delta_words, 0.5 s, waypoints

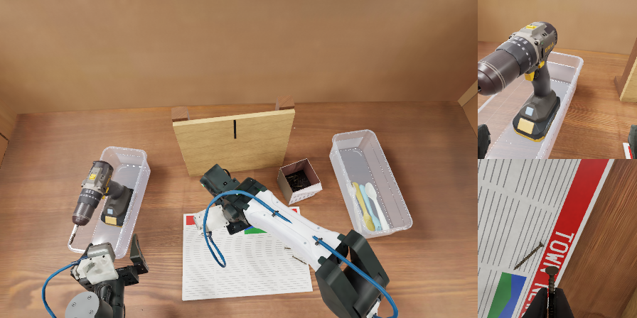R -32 836 275, -16 97 17, -40 -22 89, 5. L -288 724 171, -20 24 95, 98 -2 21, 95. Camera 933, -1 88 47, 100 1 0

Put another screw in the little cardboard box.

R right 136 up 61 away 111 tipaway 12 ccw 2 tipleft 1 close 5 L right 0 open 1
